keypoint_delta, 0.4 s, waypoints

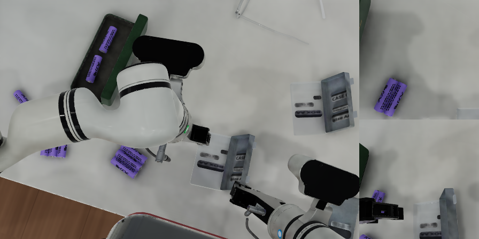R 100 958 110, -35 83 43, 86 47 -20, 9. L 6 950 197, 13 99 7, 97 -11 -21, 49. Camera 1017, 0 97 23, 100 0 0

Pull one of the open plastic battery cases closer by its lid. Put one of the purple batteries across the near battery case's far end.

R498500489505503498495497500 L500500499490501502510499497
